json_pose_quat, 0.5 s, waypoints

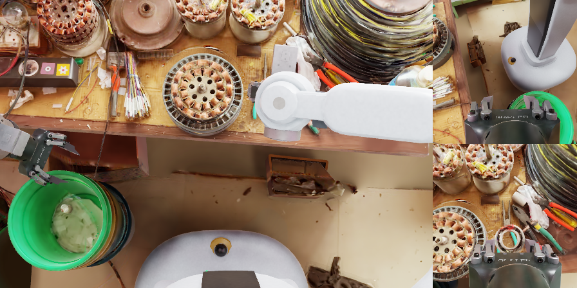R 451 -106 536, 34 -5 -94, -13 -99 0, 55. L 295 311 540, -15 -40 -91, -93 36 -1, 59. Camera 142 16 1583, 19 0 -98, -2 -100 0
{"right": {"position": [0.451, -0.106, 0.536], "rotation": [0.014, 0.983, -0.066, 0.173], "gripper": 0.055}, "left": {"position": [0.295, 0.311, 0.540], "rotation": [0.178, 0.550, -0.806, 0.125], "gripper": 0.059}}

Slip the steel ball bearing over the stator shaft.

{"right": {"position": [0.467, 0.002, 0.535], "rotation": [-0.004, 0.984, 0.045, 0.174], "gripper": 0.015}, "left": {"position": [0.370, 0.241, 0.591], "rotation": [0.189, 0.563, -0.793, 0.135], "gripper": 0.060}}
